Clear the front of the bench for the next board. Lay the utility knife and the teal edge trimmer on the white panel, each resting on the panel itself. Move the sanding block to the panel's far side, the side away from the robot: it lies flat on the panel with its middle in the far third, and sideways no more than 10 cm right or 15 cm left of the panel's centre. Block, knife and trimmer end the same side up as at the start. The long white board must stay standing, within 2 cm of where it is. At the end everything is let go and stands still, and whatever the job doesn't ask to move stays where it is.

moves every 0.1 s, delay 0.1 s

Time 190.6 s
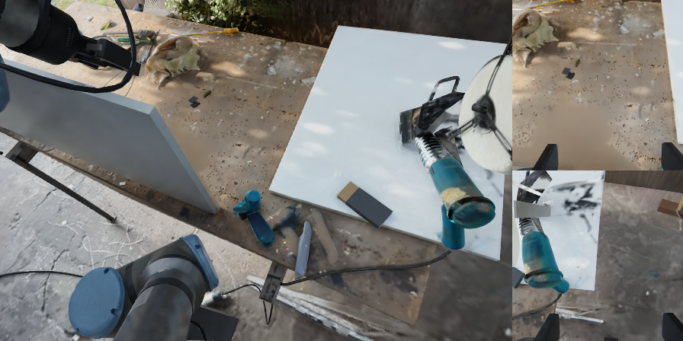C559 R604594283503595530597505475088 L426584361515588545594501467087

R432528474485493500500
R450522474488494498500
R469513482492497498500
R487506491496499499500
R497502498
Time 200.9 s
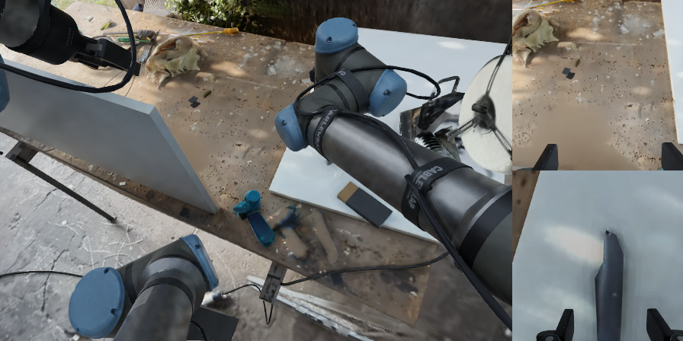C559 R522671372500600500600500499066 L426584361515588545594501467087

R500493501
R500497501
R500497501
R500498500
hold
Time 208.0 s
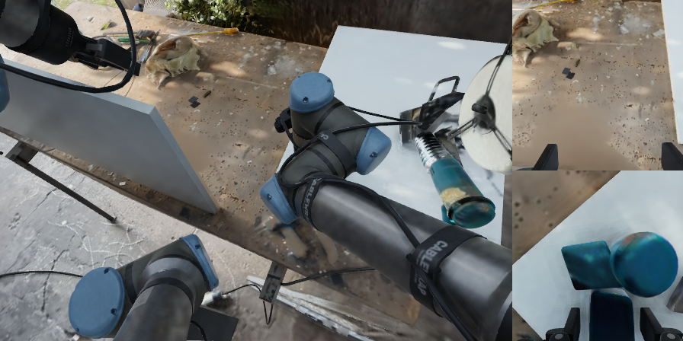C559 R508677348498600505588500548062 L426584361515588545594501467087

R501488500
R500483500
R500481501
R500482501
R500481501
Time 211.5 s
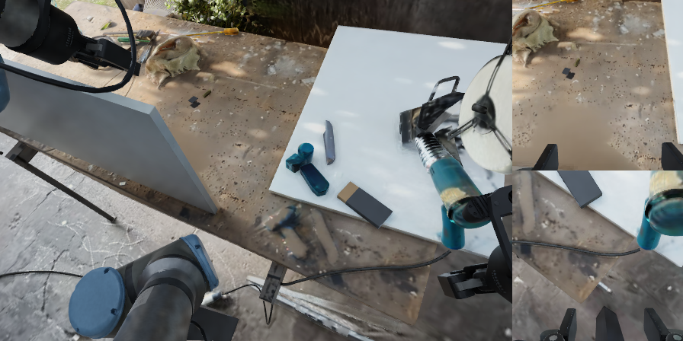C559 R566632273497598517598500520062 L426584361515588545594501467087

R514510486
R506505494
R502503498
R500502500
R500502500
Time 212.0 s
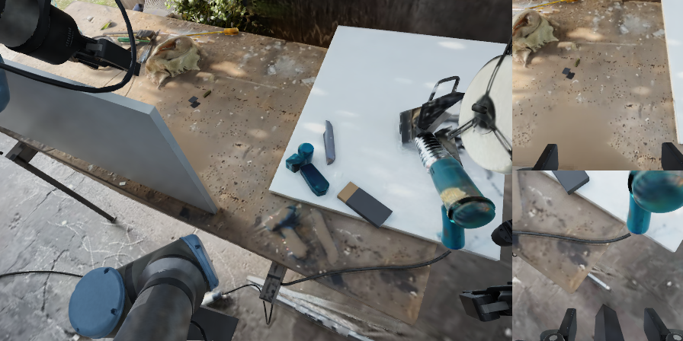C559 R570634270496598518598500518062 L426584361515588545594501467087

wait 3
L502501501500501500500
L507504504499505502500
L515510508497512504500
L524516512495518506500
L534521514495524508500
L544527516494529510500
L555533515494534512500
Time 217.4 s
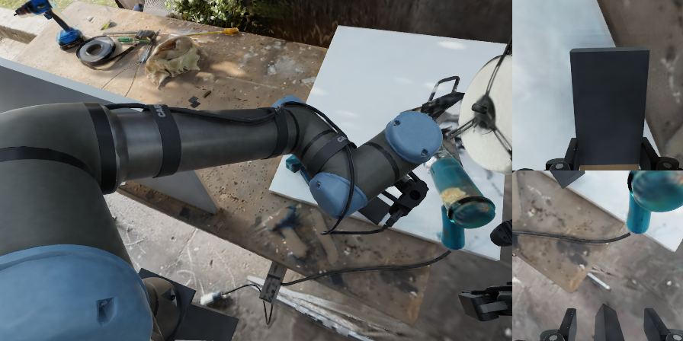C559 R570635270497598518598500518062 L532672331485598515429500430052

L498488502
L499493502
L500498501
hold
hold
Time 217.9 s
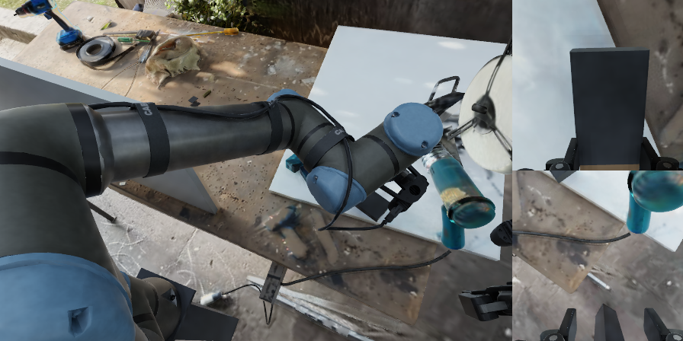C559 R570635270497598518598500518062 L531668331485598515429500430052

hold
L502499506501502500490
L506497519503506501490
L512495539507512502490
L516493557510516504490
L518491571513520506490
L518488579514521508490
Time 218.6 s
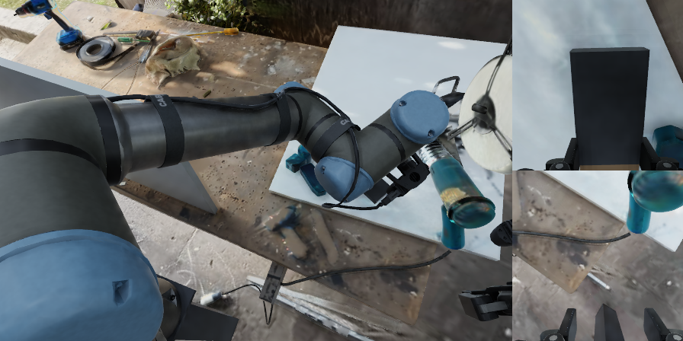C559 R570635270497598518598500518062 L536665346486595526419504442052

L515486582515522510490
L512484580515520512490
L508485572514517513490
L505486562512514513490
L502489547509510510490
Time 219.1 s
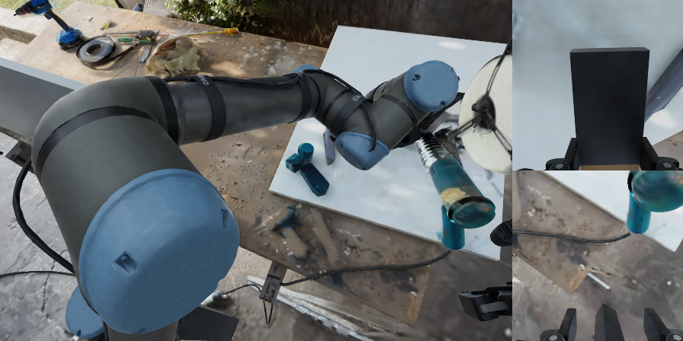C559 R570635270497598518598500518062 L541658381482584552405498470052

L500493530506506507490
L500498513502502503490
L500501504
L500502501
L500502500
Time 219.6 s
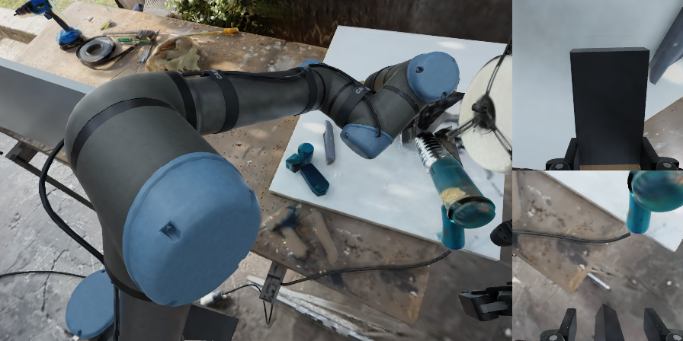C559 R570635270497598518598500518062 L541655391480579558403492477052

L500502500
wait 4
L502501502
L508502508499501500490
L516504517497502500490
L524506527494503500490
L530508534492504500490
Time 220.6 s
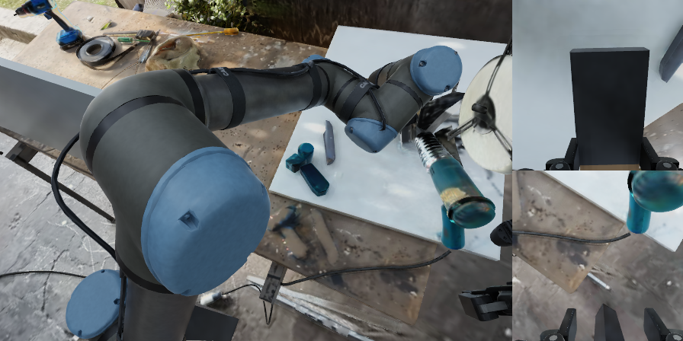C559 R570635270497598518598500518062 L545657395481580557403492478052

L533510540491505500490
L535512543490506499490
L534513546489506499490
L533514547488506498490
L529514546488506498490
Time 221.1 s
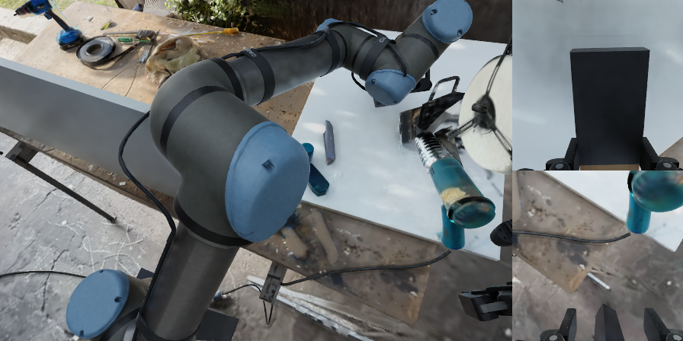C559 R570635270497598518598500518062 L560661414486588545401491488052

L525515543489506497490
L521515539489506497490
L516515536490506496490
L512514531490506496490
L508513526492506496490
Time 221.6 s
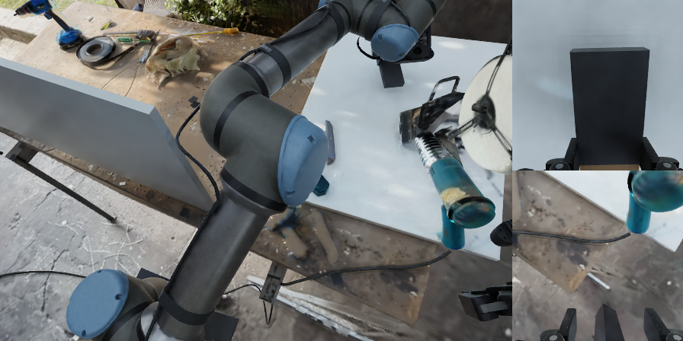C559 R570635270497598518598500518062 L570668433494595530400495498052

L505511520493505497490
L502509515494504498490
L501507510496503498490
L500504506497502498490
L499503502
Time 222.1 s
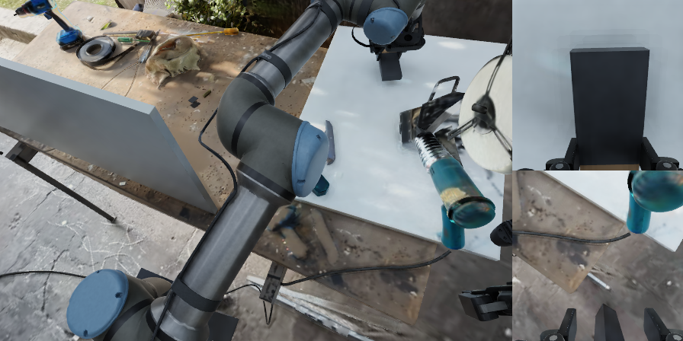C559 R570635270497598518598500518062 L572672440501598521400499505052

hold
hold
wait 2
L500505500
L500514500
L500518500
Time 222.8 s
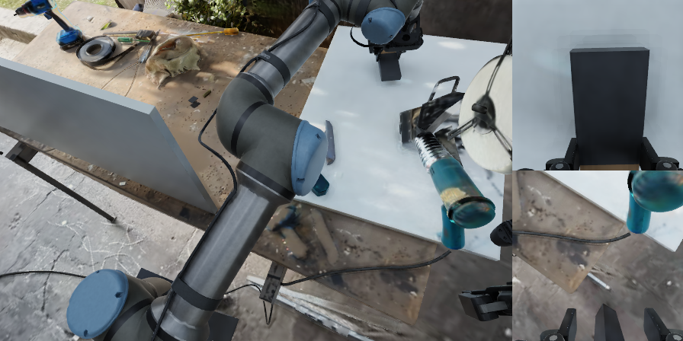C559 R570635270497598518598500518062 L572674441502598520400500506052

L500513500
L500504500
hold
hold
hold
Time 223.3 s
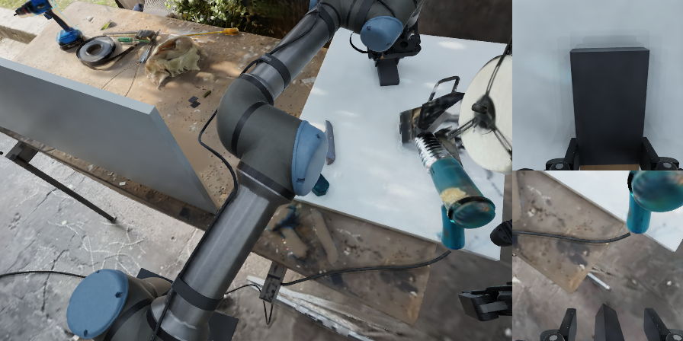C559 R570635270497598518598500518062 L572678441501598520400500506052

hold
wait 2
L500499500501500500527
L500500500501500500527
L500501500500500500527
L501500500500500500522
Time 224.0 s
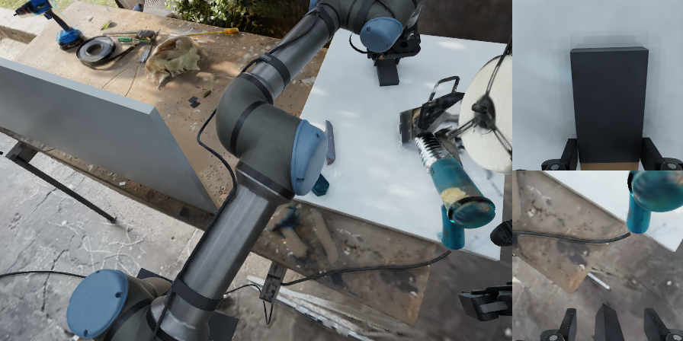C559 R570635270497598518598500518062 L572677441501598521400500506063

L499494499500500500511
L497491499
L497485498
L497483499
L497483499
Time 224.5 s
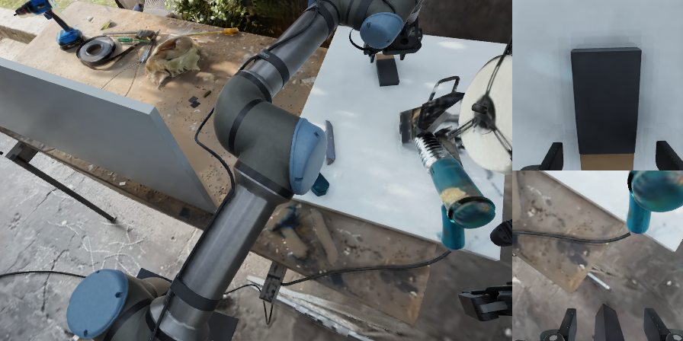C559 R570635270497598518598500518062 L571673440501598521400500506080

L497483499
L497484499
L497484499
L497483499
L497483499
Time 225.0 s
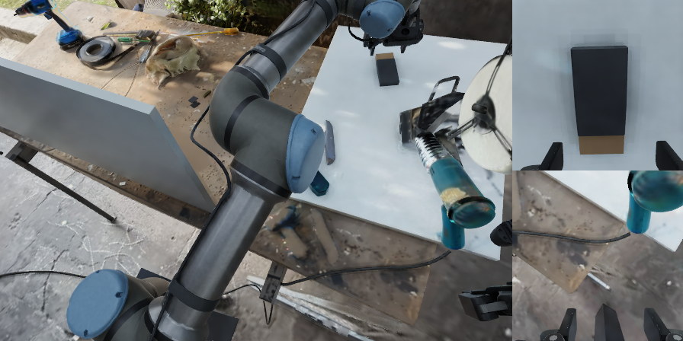C559 R570635270497598518598500518062 L570666440501598521400500506080

L498489499
L499496500
hold
hold
hold
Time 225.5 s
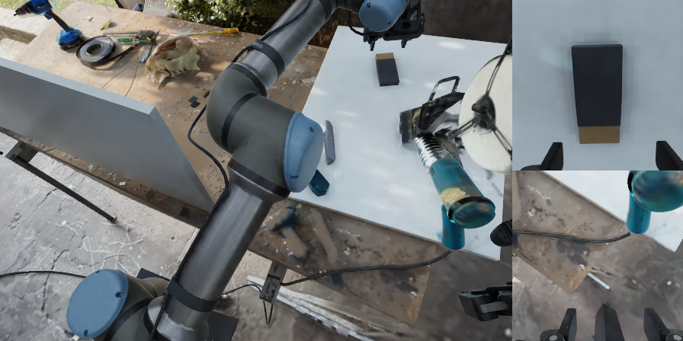C559 R570635270497598518598500518062 L569663440501598521400500506080

hold
hold
hold
hold
hold
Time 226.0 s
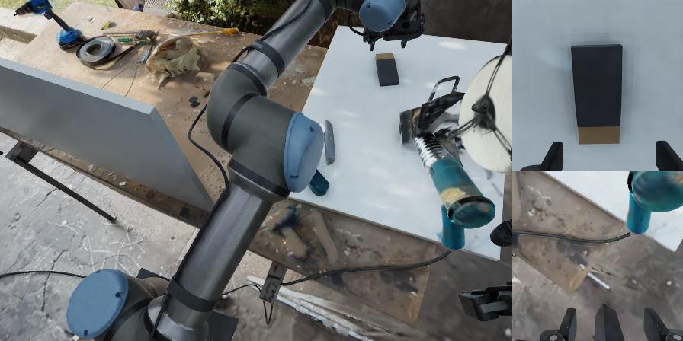C559 R570635270497598518598500518062 L569663440501598521400500506080

hold
hold
hold
hold
hold
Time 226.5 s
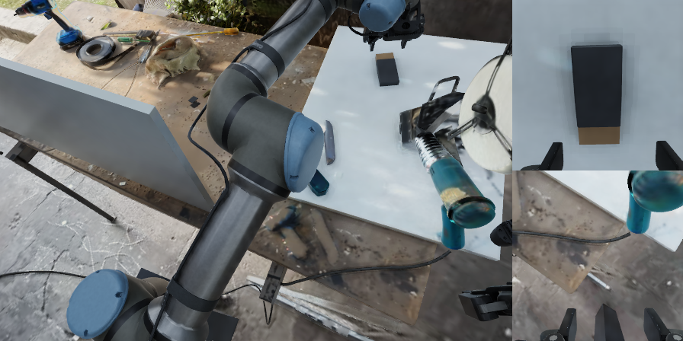C559 R570635270497598518598500518062 L569663440501598521400500506080

hold
hold
hold
hold
hold
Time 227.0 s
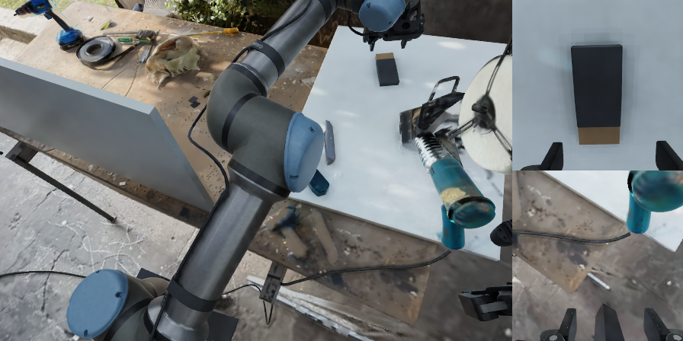C559 R570635270497598518598500518062 L569663440501598521400500506080

done
